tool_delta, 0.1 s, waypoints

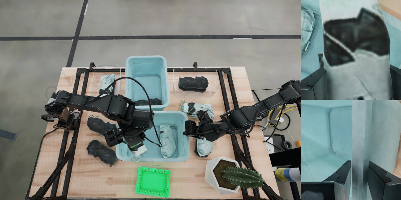R 155 760 173, -68 73 3, 73 68 -2, 16. L -88 716 144, 9 96 -28, -89 -5 -45, 56. Camera 934, -1 91 41, 100 1 0

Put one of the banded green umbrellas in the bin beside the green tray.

R500500500500501499484 L493481518494499507459
